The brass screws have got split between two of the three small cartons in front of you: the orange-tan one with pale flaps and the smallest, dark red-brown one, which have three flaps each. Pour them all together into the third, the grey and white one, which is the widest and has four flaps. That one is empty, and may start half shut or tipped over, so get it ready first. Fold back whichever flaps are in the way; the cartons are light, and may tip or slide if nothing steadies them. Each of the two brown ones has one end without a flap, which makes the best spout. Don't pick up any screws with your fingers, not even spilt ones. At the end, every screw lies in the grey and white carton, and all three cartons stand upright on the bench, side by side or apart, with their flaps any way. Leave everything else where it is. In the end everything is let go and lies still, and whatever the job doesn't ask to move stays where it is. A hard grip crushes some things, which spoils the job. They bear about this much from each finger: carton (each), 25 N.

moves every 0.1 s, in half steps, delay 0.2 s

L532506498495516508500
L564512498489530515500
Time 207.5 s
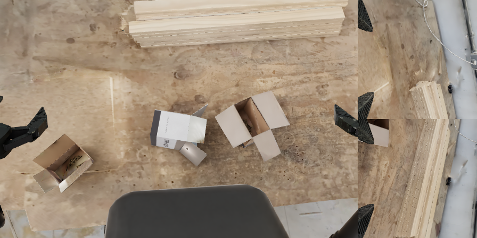C573 R613673320467558575591499542095e585666214 L420673315519556580597502476095e428664195

L600518496483548523500
L622522492480560527500
L632520494478566531500
L632520494478566531500
L628518496480564531500
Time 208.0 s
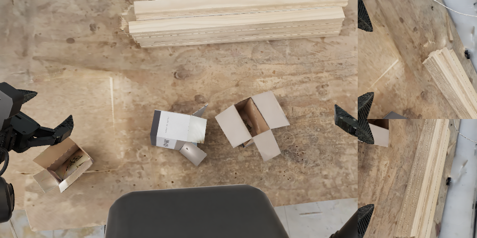C573 R613673320467558575591499542095e585666214 L441678313534571562581512442095e409657204

L624518500480564531500
L622514502480564531500
L625516504480566533500
L628518504480570537500e573398710
L636518504478574539500e609390704
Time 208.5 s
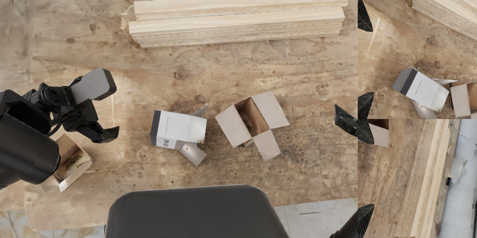C573 R613673320467558575591499542095e585666214 L473684310540588525536510407095e397641246

L615514509484564537500e614398663
L587510515490550531500e609416615
L539504514497524516500
L507500510500506506500
L496500502
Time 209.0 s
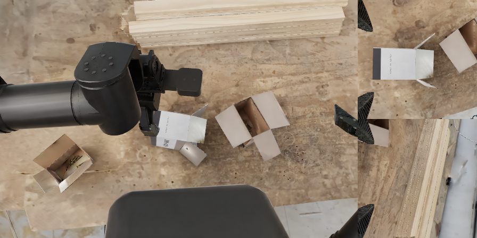C573 R613673320467558575591499542095e585666214 L500688310522597495487498401095e417622281

hold
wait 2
L502520496
L501538492
L501562484496502500500
L503576482
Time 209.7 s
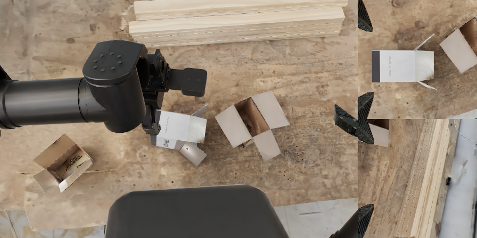C573 R613673320467558575591499542095e585666214 L500690310520598495485498401095e419622282

L503572484
L507562486
L509552491
L507548492
L506540494
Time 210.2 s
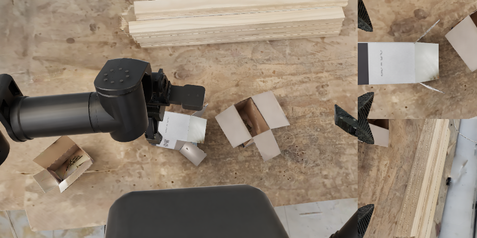C573 R613673320467558575591499542095e585666214 L502705307520598494484497401095e420630279

L506532496
L504518498500500500495
L502508498500500500495
L500502500500500500495
L500502500500500500493
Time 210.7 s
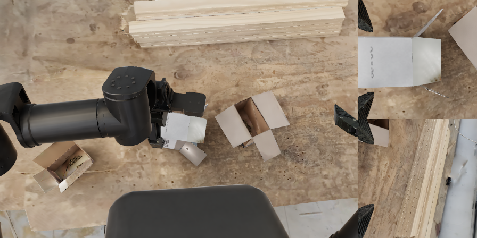C573 R613673320467558575591499542095e585666214 L503713306520598493484497401094e422634277

L500502500500500500493
L500500500500500500493
L500500500500500500493
L500500500500500500493
L500500500500500500493
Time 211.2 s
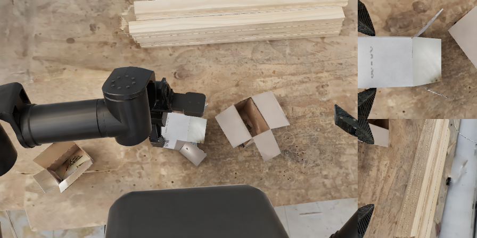C573 R613673320467558575591499542095e585666214 L503713306520598493484496401084e422634277

L500500500500500500493
L500500500500500500493
L500500500500500500493
L500500500500500500495
L500500500500500500495
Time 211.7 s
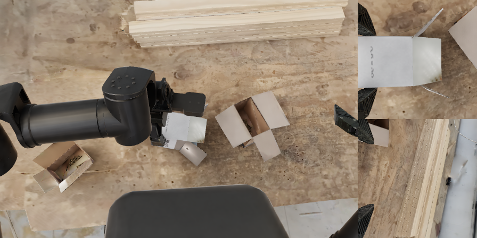C573 R613673320467558575591499542095e585666214 L503713306520598493484497401078e422634277

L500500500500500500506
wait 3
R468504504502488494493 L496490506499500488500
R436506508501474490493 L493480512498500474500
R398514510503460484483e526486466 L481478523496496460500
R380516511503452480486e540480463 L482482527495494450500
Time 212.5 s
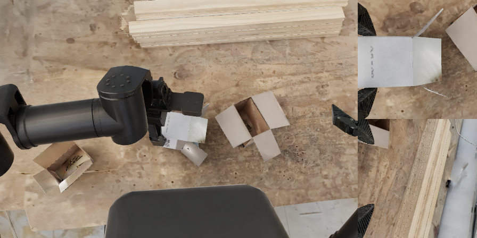C573 R609673321464558573588496547093e585665213 L503712307526596493483497401078e419635275

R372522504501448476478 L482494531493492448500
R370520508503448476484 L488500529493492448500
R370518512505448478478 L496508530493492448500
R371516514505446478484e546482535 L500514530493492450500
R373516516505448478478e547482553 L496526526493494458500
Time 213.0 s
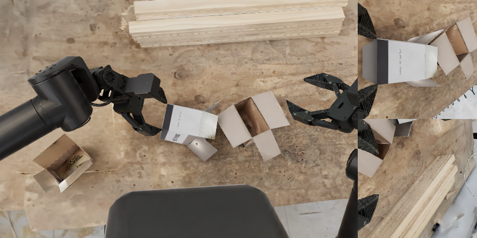C573 R579677324447564556559480578067e592663210 L503708313566574489484500401077e404639260

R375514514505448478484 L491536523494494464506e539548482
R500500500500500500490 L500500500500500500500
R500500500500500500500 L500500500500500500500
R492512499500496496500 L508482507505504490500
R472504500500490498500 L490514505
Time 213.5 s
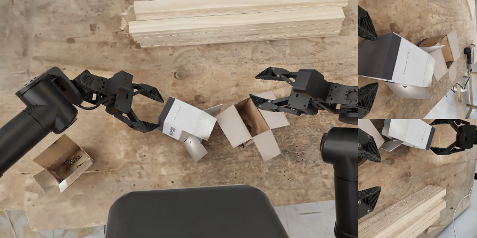C573 R558680326441569542532473591044e599660218 L503711317582556489486500401072e406646254

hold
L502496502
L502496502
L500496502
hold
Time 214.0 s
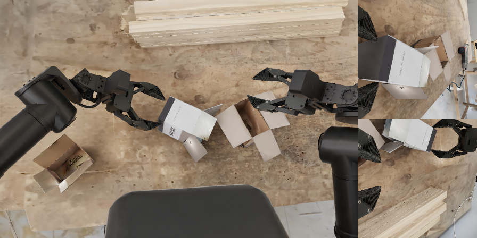C573 R556680326441570540529473592043e599660219 L503711317584554489486501401071e407646255

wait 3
L492482500503506516514
L484466501508512534510
L484442507515520549520
L486438505518524561515
L516446503520528565512
L546462497518528563506
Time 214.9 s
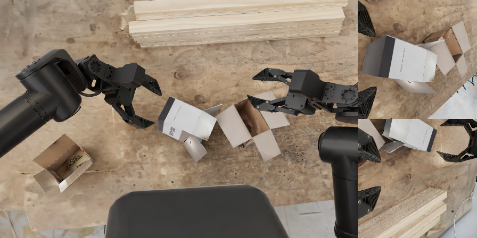C573 R556680326441570539529473592043e599660219 L498705317564576485477500403086e406639261

L554478491513524553500
L542484495513520543500
L518494501508510526500e554482535
L506498504502504508500e519500509
L496504502
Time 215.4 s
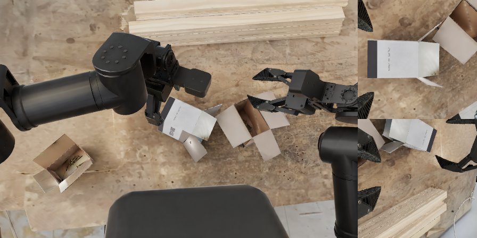C573 R556680326441570539529473592043e599660219 L506698316520597488459497409095e423628281

hold
hold
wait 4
L502516498
L504532496
L507546492
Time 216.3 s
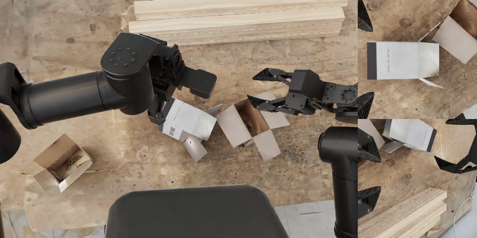C573 R556680326441570539529473592043e599660219 L506699317518598488458496409095e425628282

L509552489502502502500
L509550491
L509546491
L506536494
L506530494
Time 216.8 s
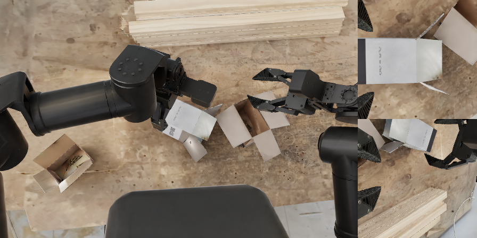C573 R556680326441570539529473592043e599660219 L508709316518598489458497409095e427632280

L504516496500500500495
L502506498500500500495
L502502500500500500495
L502502500500500500490
L502500500500500500490
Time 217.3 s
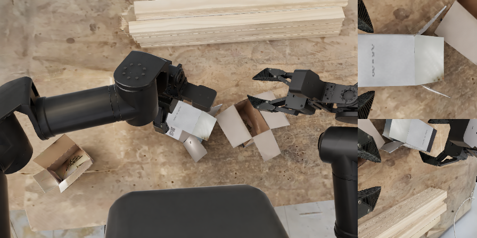C573 R556680326441570539529473592043e599660219 L509714315517598488458497409092e429635279

L502500500500500500490
L502500500500500500490
L502500500500500500490
L500500500500500500490
L500500500500500500491
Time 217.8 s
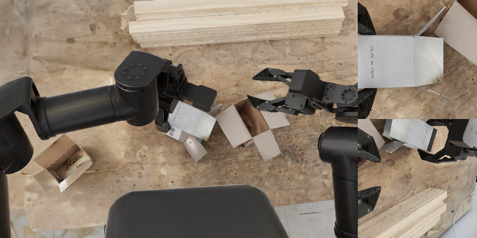C573 R556681326441570539529473592043e599660219 L509714315517598488458497409079e429635279

L500500500500500500495
L500500500500500500495
L500500500500500500495
L500500500500500500505
hold
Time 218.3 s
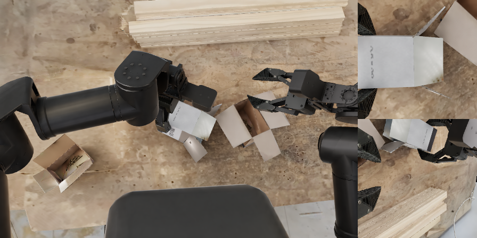C573 R556681326441570539529473592043e599660219 L509714315517598488458497409078e428635279

hold
L488492503500498494500
R502500500 L476486503497498488500
R502500500 L458480509495492478500
R500498500 L450476509494488472500
L455482511492484466500
L470486508492484462500
L488494507490484461500
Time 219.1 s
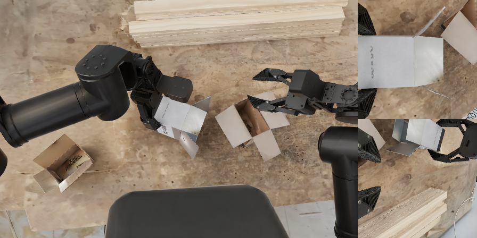C573 R556681326441570539529473592043e599660219 L502710316535593486463500407078e416636273

L502498504490482461500
L512504503490482461500
L516506501490484461500
R472504502502488494494 L516512501490484461500
R444506503503476490494 L512518503488482461500
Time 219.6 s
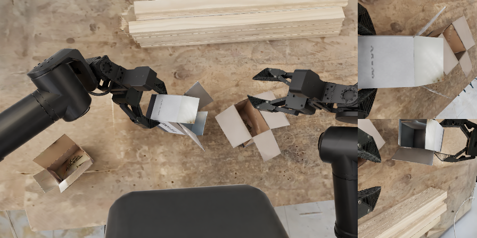C573 R556680326441570539529473592043e600660220 L503708317567573486477503403078e407641261

R410510508505462484485 L494534502490486471500e520542467
R394512511505456480488 L476546503493490482500e522536475
R383510513505452480481 L462546504495494490500
R383506515507452480486 L456544507
R383506517507452480482 L454554505
